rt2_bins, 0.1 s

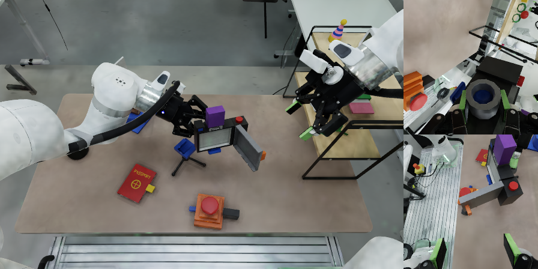R 354 -239 362, -22 59 -77, 98 12 -18, 86. L 421 -33 246, -24 -88 -41, 31 -47 83, 47. Camera -2 3 879, 53 -2 -85, 0 -100 2

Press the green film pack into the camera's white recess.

0 131 122 134 127 127 113 0 128 128 128 128 128 128 234
